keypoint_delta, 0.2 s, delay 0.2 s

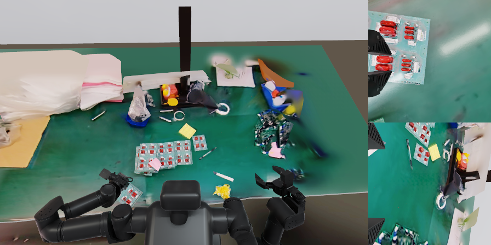R 420 1083 367, -31 58 75, 92 0 39, 108. L -404 1310 343, -12 99 7, 46 0 89, 27. Camera 1357, -1 85 53, 100 1 0

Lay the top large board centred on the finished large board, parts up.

L500505499493501485509500515
